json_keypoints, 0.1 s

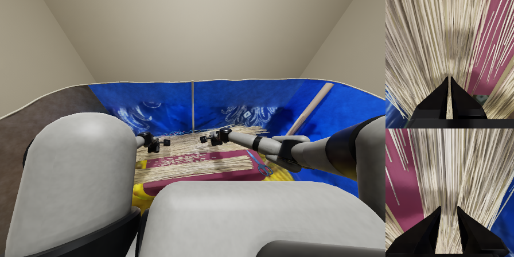R 546 -97 42, 24 4 -97, 95 17 25, 34. L 481 317 23, 4 1 -100, -98 -18 -4, 5. Base. Camera 63 58 697, 69 0 -72, 0 -100 0
{"right": {"points": [516.6, -101.0, 158.4, 520.1, -101.0, 35.5, 571.3, -92.0, 48.7]}, "left": {"points": [476.0, 316.5, 142.6, 468.6, 315.2, 22.2, 493.2, 319.7, 23.3]}, "base": [0.0, 0.0, 0.000]}

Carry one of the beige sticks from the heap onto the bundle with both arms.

{"right": {"points": [514.9, -99.9, 154.7, 518.3, -99.7, 31.8, 569.5, -90.6, 44.9]}, "left": {"points": [475.8, 316.5, 142.7, 468.8, 315.3, 22.3, 492.7, 319.6, 23.3]}, "base": [0.0, 0.0, -0.001]}
